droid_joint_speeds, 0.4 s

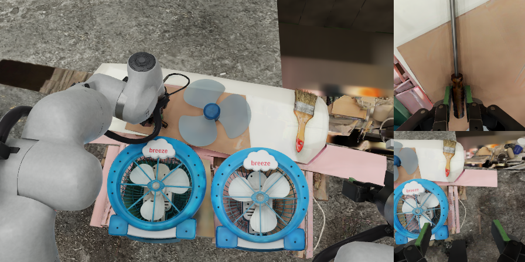R joints -3 -63 -8 -160 -3 127 -6, 351 -338 450, 50 1 -86, 1 -100 -1, 85. L joints 7 37 -15 -109 14 145 -76, 621 193 59, 0 -1 -100, 88 -48 1, 19. Camera 78 -7 1261, 39 5 -92, 12 -99 0

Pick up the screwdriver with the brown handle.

[0.00, 0.00, 0.00, 0.00, 0.00, 0.00, 0.00, 0.00, 0.05, -0.27, -0.07, -0.01, -0.08, -0.25, 0.14, 1.00]
